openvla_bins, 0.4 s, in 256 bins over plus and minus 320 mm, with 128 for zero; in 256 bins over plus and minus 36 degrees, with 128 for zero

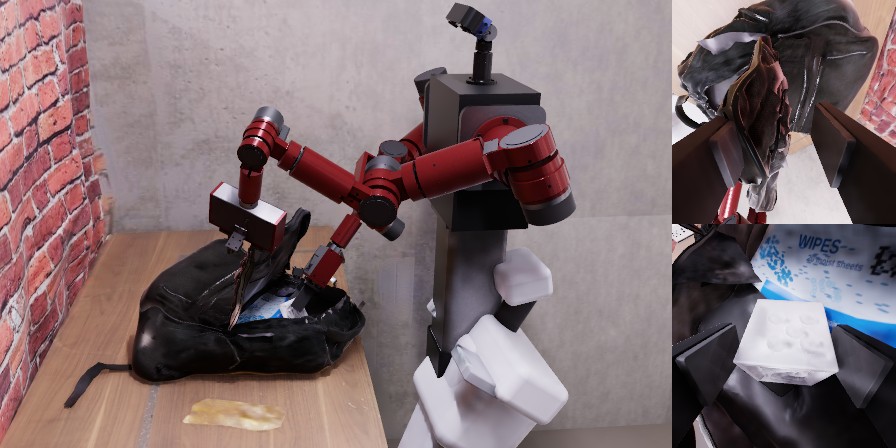R -92 183 1745, -57 82 -8, -16 -1 99, 65. L -192 57 1557, -15 68 72, -88 -42 20, 42. Camera 880, 0 -94 -34

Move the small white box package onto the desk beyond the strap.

128 128 128 129 128 128 132 128 128 128 128 128 128 138
